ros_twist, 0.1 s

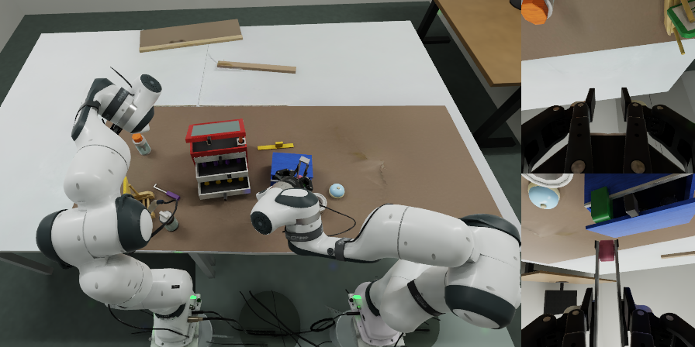R 384 -90 246, 75 -41 -52, 49 87 3, 34. L 547 614 279, 4 68 -73, -99 13 7, 33. Camera -143 49 1130, 51 0 -86, 0 -100 -1

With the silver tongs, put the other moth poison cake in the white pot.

right_twist: {linear: {x: -0.036, y: -0.102, z: -0.168}, angular: {x: 0.00, y: 0.00, z: -0.19}}
right_gripper: {position: 0.000}
left_twist: {linear: {x: 0.000, y: 0.000, z: 0.000}, angular: {x: 0.00, y: 0.00, z: 0.00}}
left_gripper: {position: 0.034}
